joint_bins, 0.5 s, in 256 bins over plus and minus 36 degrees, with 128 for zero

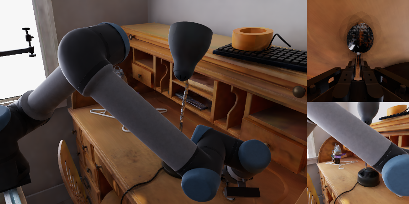R joints -233 -39 75 -112 -55 66, 641 -383 26, 34 51 -79, -83 55 0, 8. Camera 68 -836 622, 48 78 -41, 85 -52 0

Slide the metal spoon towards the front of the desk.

122 97 185 62 135 167 0
